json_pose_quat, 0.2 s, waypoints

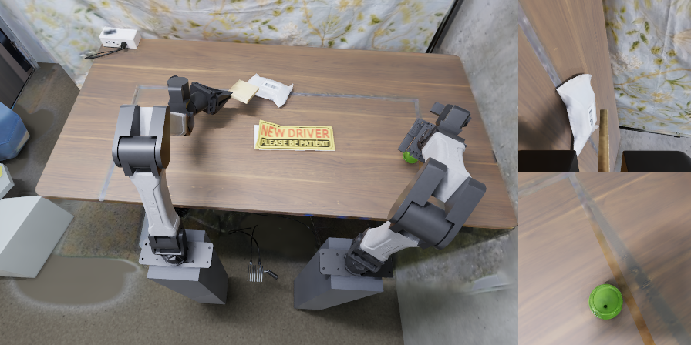R 310 -437 81, 54 -32 -78, -52 -86 0, 66. L 491 139 112, 81 -50 -30, 26 -14 95, 5. Camera -177 20 850, 47 1 -88, 5 -100 1
{"right": {"position": [0.310, -0.437, 0.081], "rotation": [0.089, 0.908, -0.254, 0.320], "gripper": 0.066}, "left": {"position": [0.491, 0.139, 0.112], "rotation": [0.520, 0.699, 0.400, 0.284], "gripper": 0.005}}

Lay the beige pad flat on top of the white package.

{"right": {"gripper": 0.068}, "left": {"position": [0.523, 0.097, 0.118], "rotation": [0.548, 0.683, 0.380, 0.297], "gripper": 0.000}}
